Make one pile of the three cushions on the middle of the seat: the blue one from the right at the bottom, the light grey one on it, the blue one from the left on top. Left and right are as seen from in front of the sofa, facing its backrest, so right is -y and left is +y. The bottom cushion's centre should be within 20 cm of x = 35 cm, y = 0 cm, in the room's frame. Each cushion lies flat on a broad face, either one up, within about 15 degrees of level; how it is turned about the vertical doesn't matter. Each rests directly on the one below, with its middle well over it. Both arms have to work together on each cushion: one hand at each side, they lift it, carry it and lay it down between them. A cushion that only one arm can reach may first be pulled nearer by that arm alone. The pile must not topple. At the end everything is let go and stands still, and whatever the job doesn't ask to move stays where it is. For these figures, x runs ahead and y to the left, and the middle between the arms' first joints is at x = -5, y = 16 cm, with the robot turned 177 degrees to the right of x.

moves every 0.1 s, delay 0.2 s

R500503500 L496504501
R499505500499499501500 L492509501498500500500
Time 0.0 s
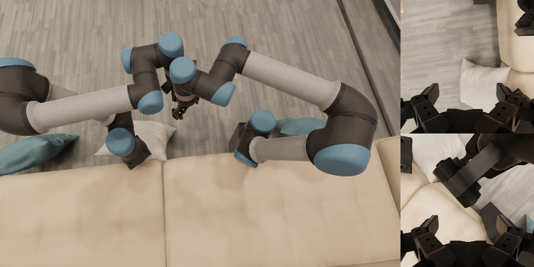C572 R490703340501600501567499574085 L478707364496600500497500400085

R499508501499499502500 L488513502
R499511501498498502500 L484517502497500500500
R499512501498498503500 L482519502496499500500
R499513501498498503500 L481520502496499500500
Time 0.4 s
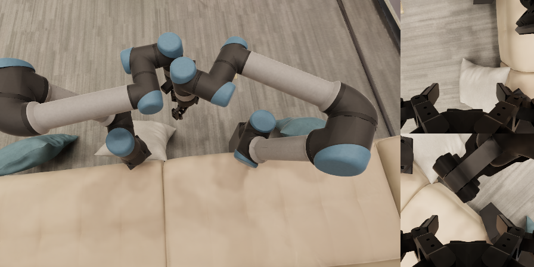C572 R490703340500600501567500574085 L476708364497600499497499400085

R500513500498498503500 L481520502496499500500
R500513500498499502500 L481520502496499500500
R500514500498499502500 L481520502496500500500
R499514501498499502500 L480520501496500499500
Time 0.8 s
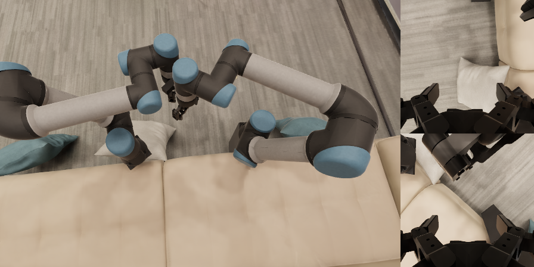C572 R489706341497600499565503576085 L472712365497600496497496400085

R499515501498498502500 L480520501496500499500
R499515501498498502500 L480520501496500499500
R499515501498498502500 L480520501496499500500
R499515501497498502500 L480520501496499500500
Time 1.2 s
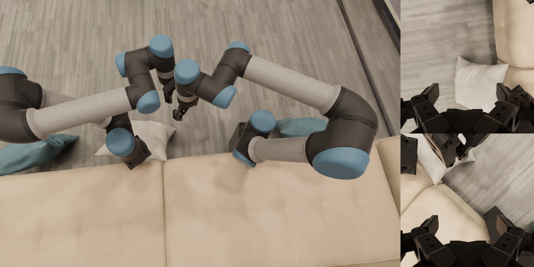C572 R489709341495600498565505576085 L468716366498600493497493400085

R499515501497498502500 L480520501496499500500
R499515501497498502500 L480520501496499500500
R499516501497499502500 L480520501496499500500
R499516501498499502500 L480520501496500500500
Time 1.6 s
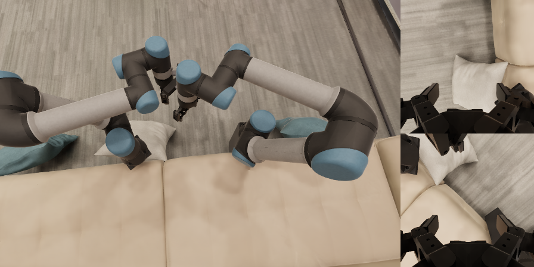C572 R488712341493600496563508577085 L464721366498599490498490401085

R499517501498499502500 L480520501496500500500
R499517501498498502500 L480520501496500500500
R499517501497498502500 L479520500496499500500
R499517501497498502500 L479520500496499500500
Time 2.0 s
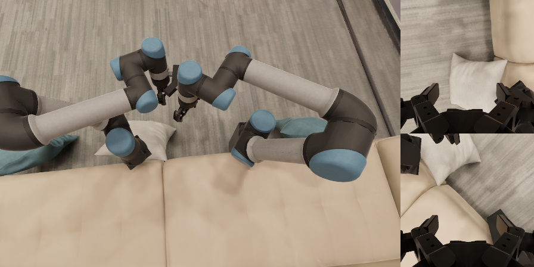C572 R487715342491599494562510578085 L460725367499599487498487401085

R499517501497498502500 L479520500496499500500
R499517501497498502500 L480519500496499500500
R498518501497498502500 L480519500496499499500
R498518501497498502500 L480519500496499499500
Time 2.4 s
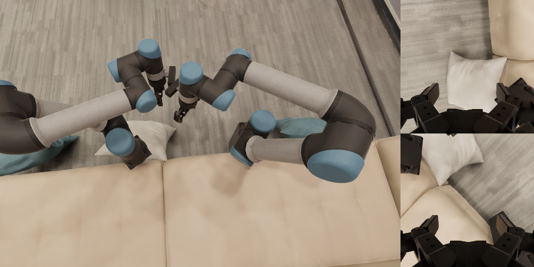C572 R487719342489599492560513579085 L455729367499599484498484401085

R498519502497498501500 L479520500495500499500
R498519502497499501500 L479520500495500500500
R498520502497499501500 L479520499495500500500
R498520502497499501500 L479520499495499500500
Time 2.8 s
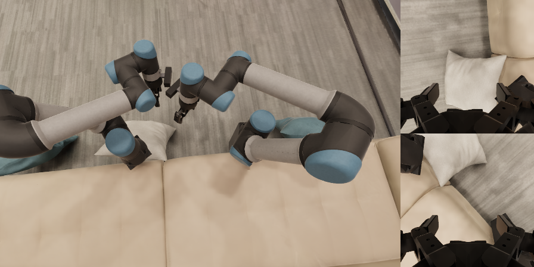C572 R486723343487599490559516579085 L451733368500598481499481402085

R498520501497498501500 L479520499496499500500
R498520501497498501500 L479520499496499500500
R498520501496498501500 L479520499496499500500
R498520502496498501500 L479519499496499500500
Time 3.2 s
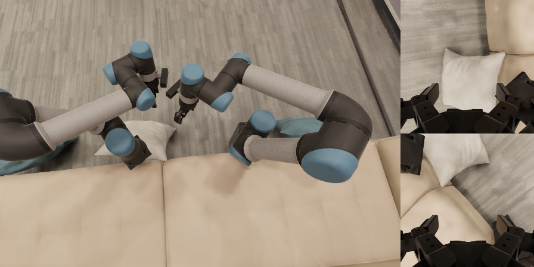C572 R485727343486598488558518580085 L447737368501598478499478402085

R498521502496498501500 L479519499496499500500
R498521502496498501500 L479519499495499499500
R498521502497498501500 L479520499495500499500
R498521501497498502500 L479520498495500499500
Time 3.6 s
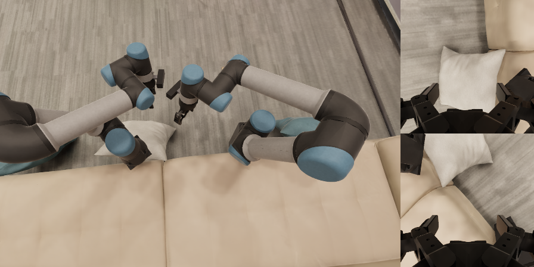C572 R484730344485598485556521580085 L443740369501597476499476403085

R498521501497498502500 L479520498495500499500
R498521501497498502500 L480519498496499500500
R498521501496498501500 L480519498496499500500
R498521502496498501500 L480519498496499500500
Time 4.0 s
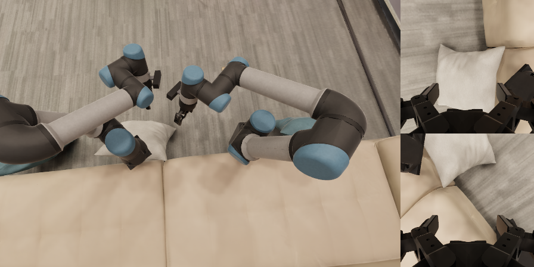C572 R483735344483597482554524581085 L438744369503596472499472404085

R498521502496498501500 L479519498496499500500
R498521502496499501500 L479519498495499499500
R498521501496499501500 L479519498495499499500
R498521501497499501500 L479519498495499499500
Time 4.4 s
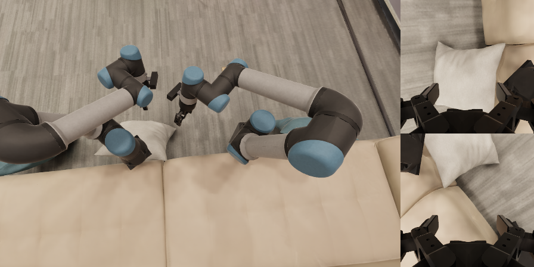C572 R483739345482596479553527581085 L433748369503595469500469405085

R498521501497498501500 L479519498496499499500
R498521501497498501500 L479519497496499499500
R498521501497498501500 L479519497496499499500
R499521501496498501500 L479519497496499499500
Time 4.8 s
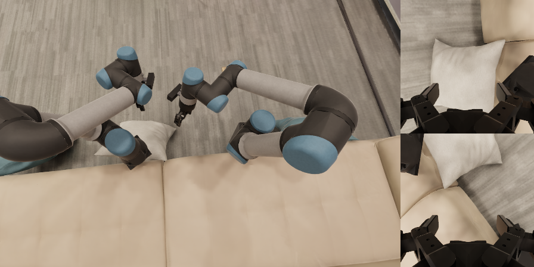C572 R482744345481596477551529581085 L429752369504594466500466406085

R499521501496498502500 L479519497496499499500
R499521501496498502500 L480519497495499499500
R499520501496498502500 L480519497495500499500
R498520501497498502500 L480519497495500499500
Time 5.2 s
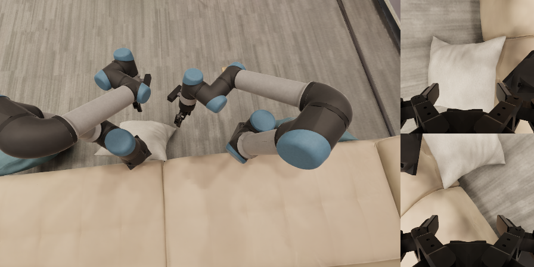C572 R481747346480595475550532581085 L425756370505593464500464407085

R498520501497498501500 L479519497496500499500
R498520501497499501500 L480519497496499499500
R499520501497499501500 L479518496496499499500
R499521501497499501500 L479518496496499499500
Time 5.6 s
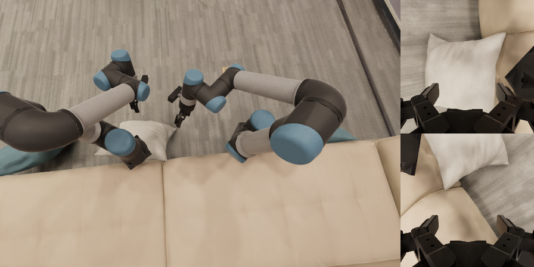C572 R480752347479594472547535581085 L420760370507592461500461408085

R499521501497498501500 L479518496496499499500
R499521501496498502500 L479519496496499499500
R499521501496498502500 L479519496496499499500
R499520501496498502500 L480519496495499499500
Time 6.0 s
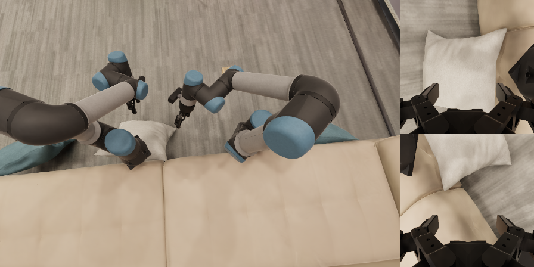C572 R479757347478593470546537581085 L415764370508591459500459409085

R499520501497498502500 L480519496495499499500
R499520500497498501500 L480518496495499499500
R499520500497498501500 L480518497496499499500
R499520500497499501500 L480517498496499499500
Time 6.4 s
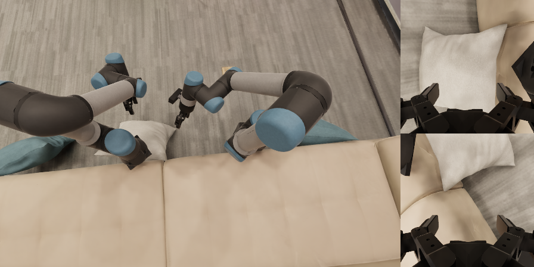C572 R479760348477592467544540580085 L411768370509589456501456410085

R499520500497499502500 L480517498497499499500
R499520501497499502500 L480517498497500499500
R499520501496498502500 L480517498497500498500
R499520501496498502500 L480517498496500498500
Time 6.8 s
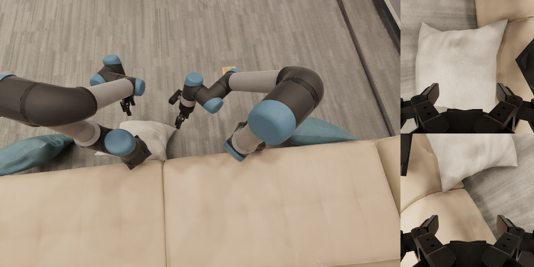C572 R478765348476590465542542580085 L406772369510588453501453412085

R499520500496498502500 L481517499496499498500
R499520500497498502500 L481516499496499498500
R499520500497499502500 L481516499497499498500
R499520500497499502500 L481516499497499499500
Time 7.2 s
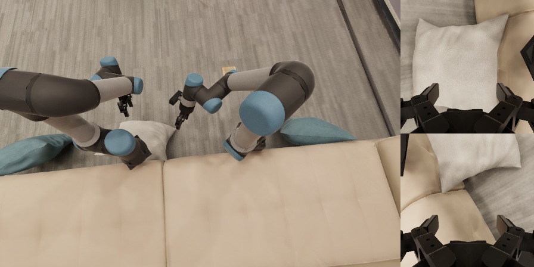C572 R477769349474589462540545580085 L402776369511586451500450413085

R499520500497499502500 L481517498497499499500
R499520500497498502500 L481517498497499499500
R499520500497498502500 L481517498497499498500
R499520500497498502500 L480517498497499498500
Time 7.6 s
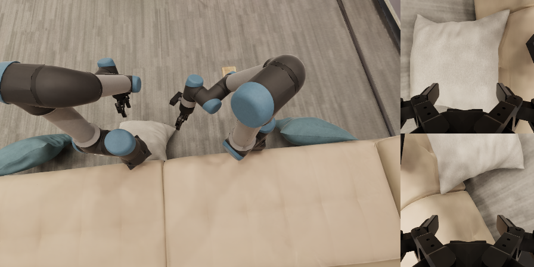C572 R476774349473588460538548579085 L397780370513585449500448414085

R499520500497498502500 L480517499496499498500
R499519500497499502500 L481517499496499498500
R499519500497499502500 L481517498496500498500
R499519500497499502500 L481517498497500498500
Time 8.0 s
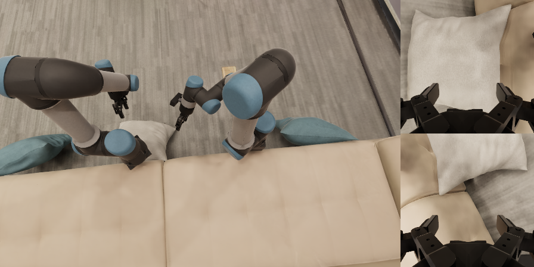C572 R475778350472586458536550579085 L393784370514583447500446416085

R500519500497499502500 L481517498497500498500
R500519500497499502500 L481517498497499498500
R500519500496499502500 L481517498497499498500
R499519500496498502500 L481517498497499498500
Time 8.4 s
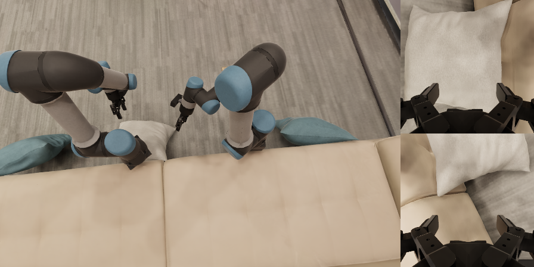C572 R475782350470585456534552578085 L388788370516582445499444417085

R499520500497498502500 L481517498497499498500
R499519500497498502500 L481517498497499498500
R499519500497499502500 L481517498497499498500
R499519501497499502500 L481517498497499498500
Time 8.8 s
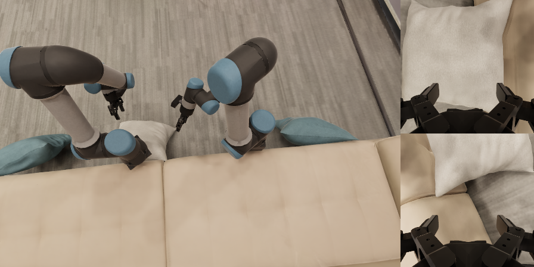C572 R474786350470583454532554578085 L384791370517581443499443418085

R498519501497499502500 L481517498497499498500
R498519501497499503500 L481517497497499498500
R498518501498499503500 L481517497497500498500
R498518501498499503500 L481518497497500498500
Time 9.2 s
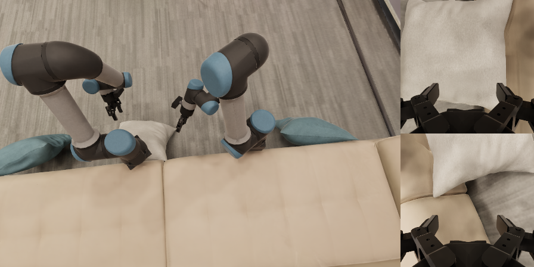C572 R474791351469582452530557577085 L379795370519579442499441419085

R498518501498499503500 L482518498497500498500
R498518501498499503500 L482517498497499498500
R498518501497499503500 L482517498497499498500
R498519501497499503500 L482517497497499498500
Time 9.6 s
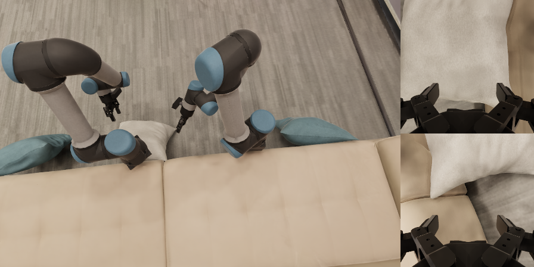C572 R473795351467580450528559576085 L375799370520577440498439421085

R498519501497499503500 L482517497497499498500
R498519501498499502500 L482517497497499498500
R498519501498499502500 L481517497497499498500
R498519501498499503500 L481517497497499497500
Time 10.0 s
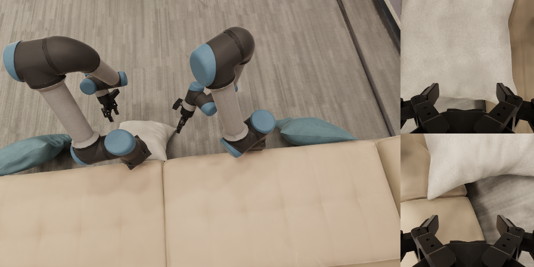C572 R472799352465579449526561575085 L371803370522576439498438422085

R498519501498499503500 L481517496497499497500
R499518501498499503500 L482517496497499497500
R499518501498499503500 L482517496497500498500
R499518501498499503500 L482517496497500498500
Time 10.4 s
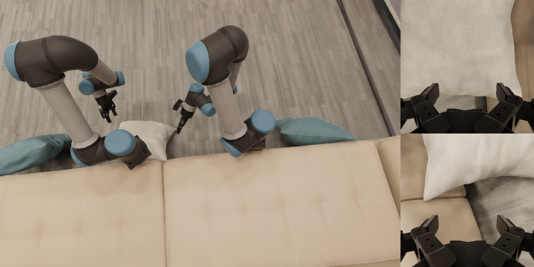C572 R472804352464577447523562575085 L366807370524574438497436423085

R499519501497499503500 L482517496497500498500
R498519501497499503500 L482517496497499498500
R498519501497499503500 L482517496497499497500
R498519501498499503500 L482517496497499497500
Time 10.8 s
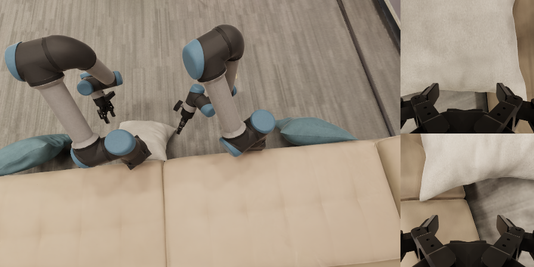C572 R471808353462575446521564574085 L362811370525573436496435424085

R498519500498499503500 L482518496497499497500
R499518500498499503500 L483517496497499498500
R499518500498500503500 L483517496497499498500
R499518500498500503500 L483517496497499498500
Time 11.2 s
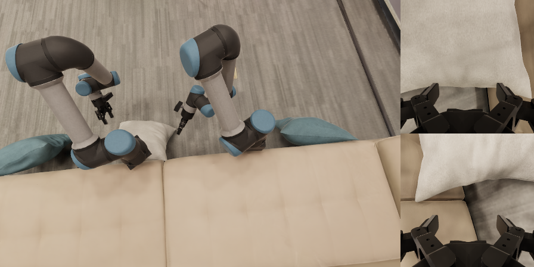C572 R470813353461573444518566573085 L358815370527571435495434425085

R499519500498500503500 L482517496498499497500
R498519500498500503500 L482517496498500497500
R498519500498499503500 L482518496498500497500
R498519501498499503500 L482518496497500497500
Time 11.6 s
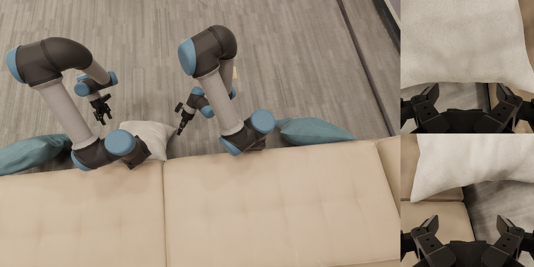C572 R470817353459572443517567572085 L353819370528570434495433426085

R498519501498499503500 L482518496497499498500
R499518501498500503500 L483517496497499498500
R499514500498500503500 L487513496498499498500
R500513500499500503500 L488512496
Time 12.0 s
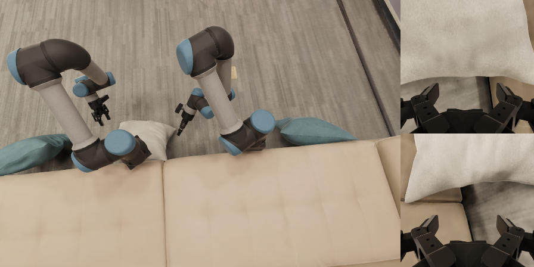C572 R469821354458570442514568572085 L349823370530568433494432427085

R500513499 L489511496498500498500
R500513499499500502500 L489511496
R500512499 L489511496
R500512500498500502500 L490511496498500498500
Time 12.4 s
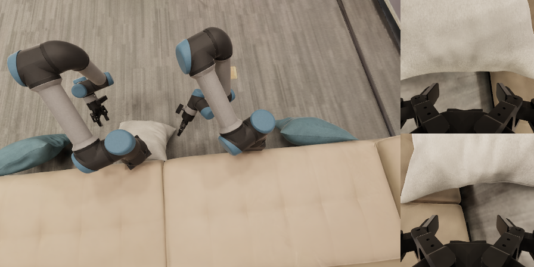C572 R469824354456568442513569571085 L346826370531567433493431428085

R500511500 L491510496
R500510500 L492509496
R500509499499500502500 L492508496498499498500
R500508499 L493508497
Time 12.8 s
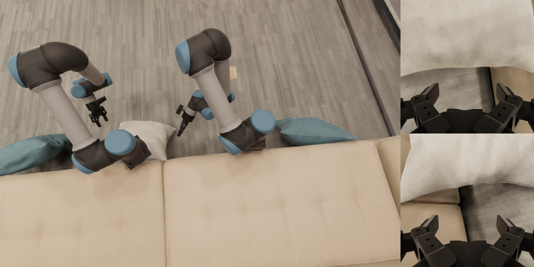C572 R469827354455567441511570571085 L343828370531566432493430429085

R500507499 L494507497
R500507499 L495507497
R500506499499500501500 L495506496
R500506499 L496505496
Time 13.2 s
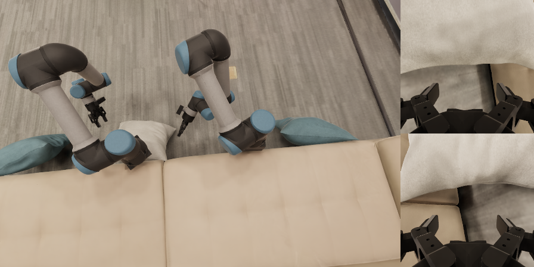C572 R468829354455567441510570571085 L341830370532566432492430429085

R500505499 L496505496
R501505499 L497504496
R501504499 L497504496
R501504499499500501500 L497504496498500499500
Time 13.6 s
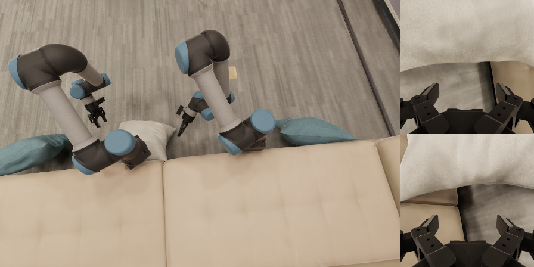C572 R468830354454566441510570570085 L340831370533565432492430429085

R501504499 L498504497
R501504499 L498504497
R501504499 L498504497
R501504499 L498503496
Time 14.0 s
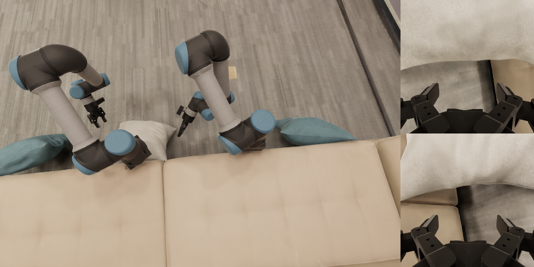C572 R468831354454566440509571570085 L339832370533565431492429430085

R501503499 L498503496
R500503499 L498503496
R500503499499500501500 L498503496
R500503499 L498503497499500498500
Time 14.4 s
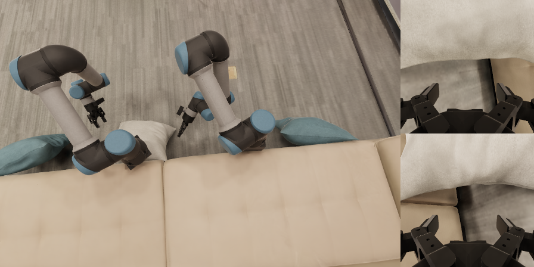C572 R468831354454565440509571570085 L339833370533565431492429430085

R501503499 L498503497
R501502499 L499502497
R501502499 L500502496
R501501499 L501501496
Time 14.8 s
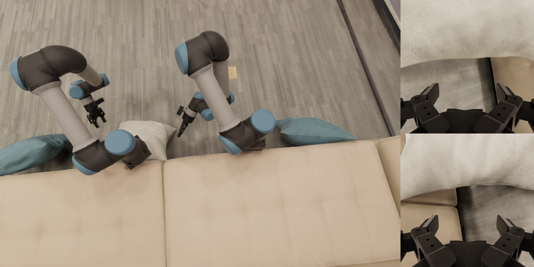C572 R468832354453565440508571570085 L338833370533564431491429430085

R502501498 L501501496
R502501498 L501501497
L501501498
hold
